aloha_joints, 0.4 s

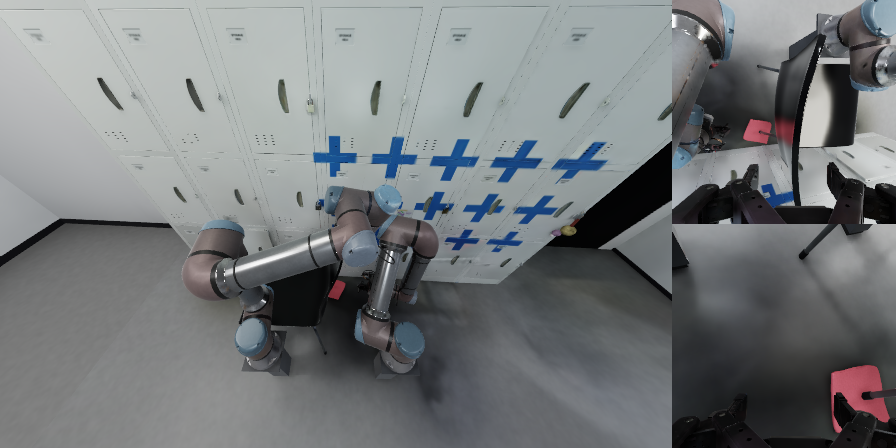R joints 71 -41 140 -179 -74 4, 365 -205 -199, -6 31 -95, 42 87 26, 88. L joints 9 -90 72 -56 -75 -79, 260 -65 453, 22 30 -93, 3 95 31, 72. Camera -220 -28 1049, 71 1 -71, 2 -100 0
[0.149, -1.567, 1.250, -0.976, -1.312, -1.382, 0.83, 1.244, -0.718, 2.442, -3.122, -1.289, 0.078, 1.00]

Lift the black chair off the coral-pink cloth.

[0.148, -1.618, 1.383, -1.056, -1.312, -1.382, 0.63, 1.314, -0.640, 2.381, -3.182, -1.284, 0.140, 0.89]
